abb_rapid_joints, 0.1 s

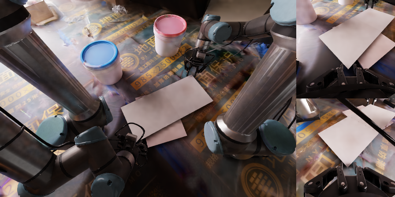R joints 90 -68 113 -109 -83 14, 410 -221 17, -44 12 -89, 27 96 0, 41. L joints -56 -101 155 -124 -69 46, -6 107 16, 45 -12 -88, -27 -96 -1, 40. Camera -64 32 651, 43 3 -90, 2 -100 -2
T_ROB_R: MoveAbsJ [89.7,-67.7,112.8,-108.7,-83.2,14.2], vmax, fine, tool0;
T_ROB_R: g_MoveTo 40.7;
T_ROB_L: MoveAbsJ [-56.3,-101.5,154.8,-124.0,-69.4,46.3], vmax, fine, tool0;
T_ROB_L: g_MoveTo 40.3;

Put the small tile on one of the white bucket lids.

T_ROB_R: MoveAbsJ [91.8,-74.2,123.2,-126.9,-86.5,17.5], vmax, fine, tool0;
T_ROB_R: g_MoveTo 40.0;
T_ROB_L: MoveAbsJ [-43.2,-104.3,156.1,-135.5,-78.6,62.4], vmax, fine, tool0;
T_ROB_L: g_MoveTo 40.2;
